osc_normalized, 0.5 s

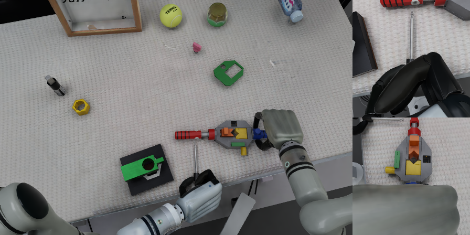R 309 -197 13, 9 48 -87, 98 -18 0, 28, tips -16 98 108, -33 123 135, -29 87 77, -41 86 60, -60 81 54. L 236 -13 11, 49 0 -87, -18 -98 -10, 14, tips 15 97 106, 40 110 135, 36 84 80, 49 85 63, 64 81 53. Camera 154 62 770, 31 -8 -95, -22 -98 0

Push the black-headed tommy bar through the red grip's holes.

[0.000, -0.004, -0.001, -0.002, -0.003, -0.005, 1.00, 0.000, 0.000, 0.000, 0.000, 0.000, 0.000, 0.000, 0.000, 0.000, 0.000, 0.000, 0.000, 0.000, 0.000, 0.000, 0.055, -0.043, 0.012, -0.009, -0.019, 0.020, 1.00, 0.000, 0.000, 0.000, 0.000, 0.000, 0.000, 0.000, 0.000, 0.000, 0.000, 0.000, 0.000, 0.000, 0.000, 0.000]
